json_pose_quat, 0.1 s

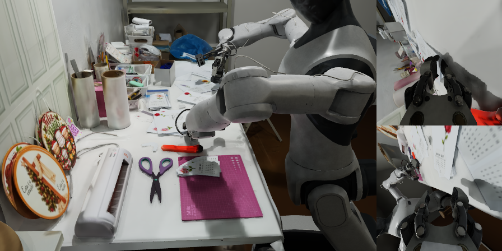R 381 -419 91, 18 79 -59, -13 -57 -81, 54. L 442 -23 16, 28 -77 -58, -20 54 -82, 3. Camera 278 1025 631, 14 -86 -49, -99 -16 0
{"right": {"position": [0.381, -0.419, 0.091], "rotation": [0.452, -0.885, 0.100, -0.050], "gripper": 0.054}, "left": {"position": [0.442, -0.023, 0.016], "rotation": [0.078, -0.157, 0.874, -0.452], "gripper": 0.003}}

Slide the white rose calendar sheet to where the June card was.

{"right": {"gripper": 0.055}, "left": {"position": [0.443, -0.023, 0.031], "rotation": [0.080, -0.157, 0.873, -0.455], "gripper": 0.000}}
